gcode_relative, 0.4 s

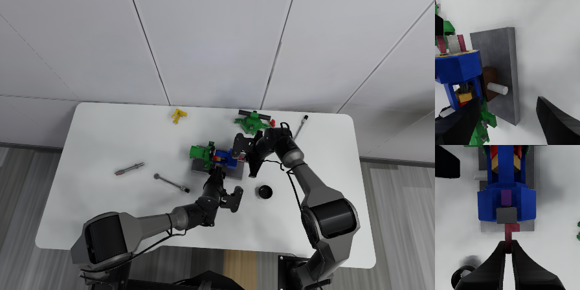R 359 -132 107, 4 27 -96, 99 -14 0, 7. L 280 -24 85, 59 -8 -80, -78 20 -59, 70. Camera 58 -45 958, 38 3 -92, 5 -100 -1

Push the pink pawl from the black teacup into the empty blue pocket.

T1 G91 G1 X-1.8 Y-0.1 Z-1.0 A0.0 B0.0 C0.0 S0.0
T2 G91 G1 X0.0 Y0.0 Z0.0 A0.0 B0.0 C0.0 S70.5
